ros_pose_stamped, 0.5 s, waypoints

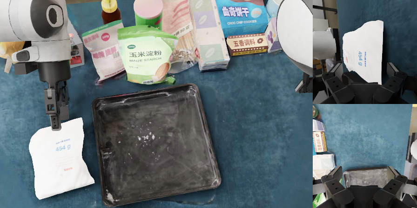R 328 -247 314, -1 -1 -100, -100 0 1, 85. L 362 242 57, -80 3 -60, 60 0 -80, 85. Camera 41 33 859, 40 -4 -92, -9 -100 0
right_pose: {position: {x: 0.3284, y: -0.2470, z: 0.3145}, orientation: {x: 0.708, y: -0.706, z: -0.001, w: 0.008}}
right_gripper: {position: 0.0849}
left_pose: {position: {x: 0.3617, y: 0.2422, z: 0.0571}, orientation: {x: -0.639, y: -0.628, z: 0.307, w: 0.322}}
left_gripper: {position: 0.0846}

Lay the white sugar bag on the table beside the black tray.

left_pose: {position: {x: 0.3818, y: 0.2423, z: 0.1526}, orientation: {x: -0.689, y: -0.671, z: 0.195, w: 0.195}}
left_gripper: {position: 0.0850}
